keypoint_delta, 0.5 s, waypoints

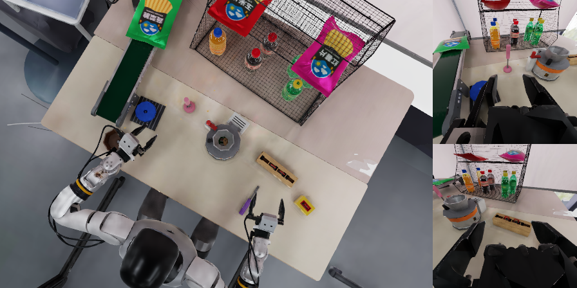R 173 1115 -76, 23 31 92, 97 0 -25, 81. L -221 1117 145, 66 31 68, 72 0 -69, 43. Camera 1268, 0 100 9, 100 0 0

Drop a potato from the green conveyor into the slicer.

done
